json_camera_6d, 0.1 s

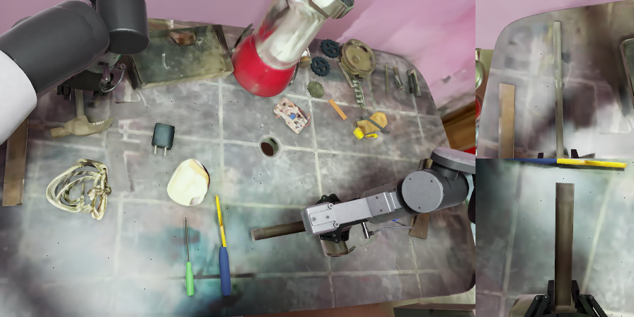R 151 130 733, -49 34 80, -20 -94 27, 22. L -281 -117 662, -51 26 82, 85 -1 53, 38. Camera 703, 34 -33 -88
{"right": {"position": [0.151, 0.130, 0.733], "rotation": [-0.846, 0.026, -0.532, -0.199, -0.942, 0.271], "gripper": 0.022}, "left": {"position": [-0.281, -0.117, 0.662], "rotation": [-0.144, -0.967, 0.212, 0.848, -0.011, 0.530], "gripper": 0.038}}

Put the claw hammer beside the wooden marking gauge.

{"right": {"position": [0.164, 0.126, 0.740], "rotation": [-0.814, 0.171, -0.555, -0.335, -0.919, 0.208], "gripper": 0.000}, "left": {"position": [-0.292, -0.107, 0.684], "rotation": [-0.154, -0.964, 0.217, 0.846, -0.015, 0.533], "gripper": 0.025}}
